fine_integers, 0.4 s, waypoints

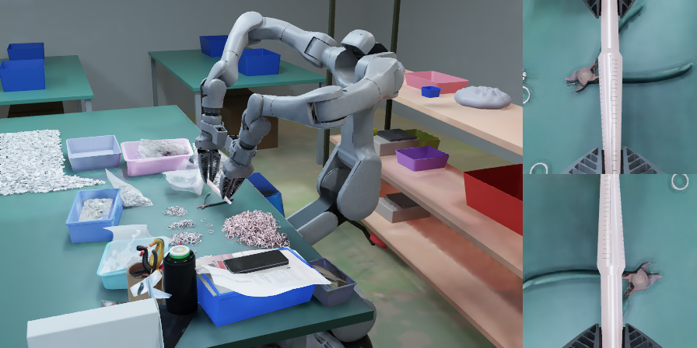R 476 -210 89, 11 8 -99, 98 16 12, 15. L 452 -67 79, 18 -44 -88, -98 -15 -12, 12. Camera 962 1686 821, -32 -88 -34, -94 34 0
47635,-21031,8916,19972,23686,2014,1462,45249,-6656,7884,21371,-18874,6452,1174

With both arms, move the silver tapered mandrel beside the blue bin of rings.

57385,-17252,8744,20061,22246,3263,0,56249,-2685,8347,20730,-20225,7669,494
